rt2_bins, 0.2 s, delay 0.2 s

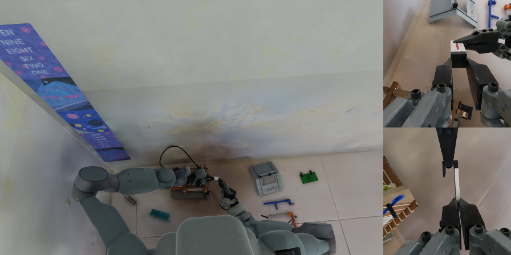R 353 -128 224, 91 42 1, 25 -58 78, 4. L 353 -85 248, 7 -78 -62, -96 -22 17, 15. Camera 64 36 1572, 41 -3 -91, -8 -100 -1

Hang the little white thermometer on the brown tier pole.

0 128 128 128 128 128 128 208 128 128 128 128 128 128 255
